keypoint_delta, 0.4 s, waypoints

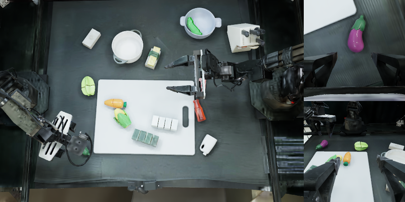R 47 868 298, -100 9 -3, -3 1 100, 61. L -289 980 113, 14 99 -7, -38 -2 -93, 61. Camera 1048, -1 97 25, 100 1 0

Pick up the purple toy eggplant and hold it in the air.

R495497499499490501499488501 L502499491494502504498500503
